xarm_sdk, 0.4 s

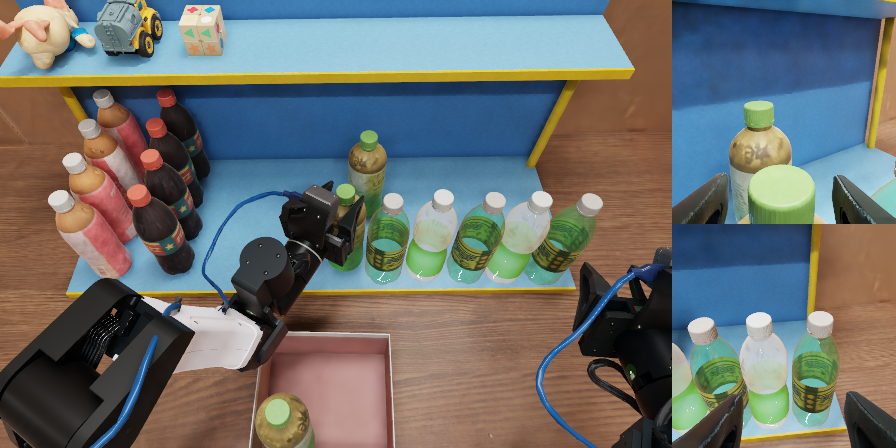R 262 -334 277, 96 -9 -28, -10 -100 0, 50. L 438 -34 206, 84 -54 9, -54 -84 -1, 50. Camera 24 -21 741, 56 0 -83, -2 -100 -1
right.set_servo_cartesian([261.7, -333.9, 277.0, -179.6, -73.7, -6.0])
right.set_gripper_position(456)
left.set_servo_cartesian([437.9, -33.7, 206.0, -5.1, -84.7, 152.5])
left.set_gripper_position(460)

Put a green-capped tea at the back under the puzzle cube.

right.set_servo_cartesian([261.6, -333.9, 276.7, -179.5, -73.6, -6.1])
right.set_gripper_position(465)
left.set_servo_cartesian([438.1, -33.5, 206.0, -4.9, -84.7, 152.5])
left.set_gripper_position(0)
